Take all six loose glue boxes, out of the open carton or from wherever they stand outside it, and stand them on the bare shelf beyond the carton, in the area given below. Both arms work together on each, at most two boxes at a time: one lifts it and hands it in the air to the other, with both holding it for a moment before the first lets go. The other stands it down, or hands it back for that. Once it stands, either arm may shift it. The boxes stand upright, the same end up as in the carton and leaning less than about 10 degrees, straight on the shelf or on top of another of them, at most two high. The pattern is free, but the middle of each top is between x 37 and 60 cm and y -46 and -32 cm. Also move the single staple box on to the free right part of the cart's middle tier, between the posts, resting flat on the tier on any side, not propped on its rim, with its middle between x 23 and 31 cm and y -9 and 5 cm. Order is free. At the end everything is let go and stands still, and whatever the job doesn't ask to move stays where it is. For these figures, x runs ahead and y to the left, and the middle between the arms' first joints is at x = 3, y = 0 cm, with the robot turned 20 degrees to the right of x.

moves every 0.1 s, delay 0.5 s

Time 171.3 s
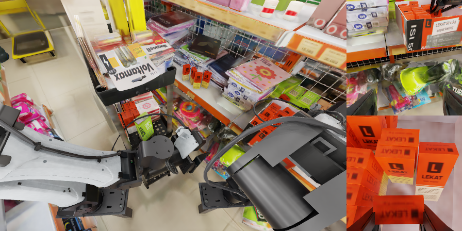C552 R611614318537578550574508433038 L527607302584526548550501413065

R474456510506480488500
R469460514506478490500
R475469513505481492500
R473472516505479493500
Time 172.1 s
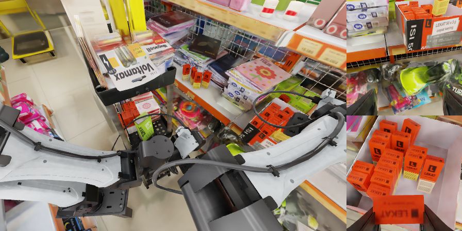C552 R599592312537568563586500449038 L527607302584526548550501413065

R465485518502472497500
R466488516501472498500 L510500508502499497500
R466489515501472498500 L521500516504499494500
R466490512501472497500 L529506523504498495500
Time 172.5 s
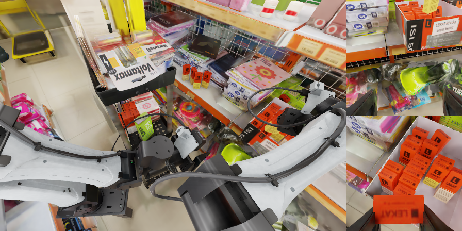C552 R589588316523567570595499470038 L527607302584526548550501413065

R466492510501473497500 L531511526505498496500
R476491507502480497500 L521509521504498498500
R478494505501481498500 L521510521504498498500
R477497504501479498500 L525506524505498495500
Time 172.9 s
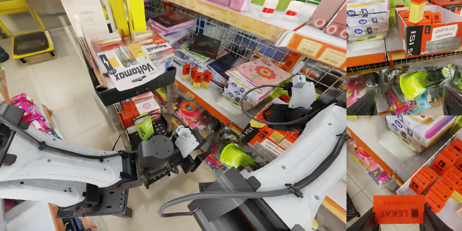C552 R578587320501569573600501498038 L530605302585520549550499413065

R481497504501482498500 L521508521504498497500
R483498503502483498500 L518512519503499499500
R484499502501484498500 L517508518504499498500
R485501501501484498500 L519508520504499497500
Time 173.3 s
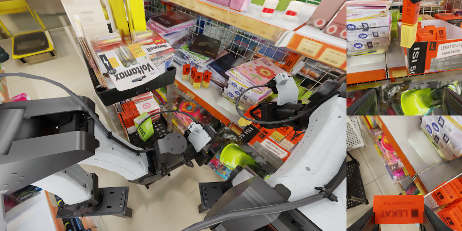C552 R569587322484571569598501522038 L539605309585510551552499414065

R488500501501487499500 L514511516
R488499499502489499500 L511511513502499500500
R487499499502491499500 L509509512
R487499498502493500500 L508510512502499500500
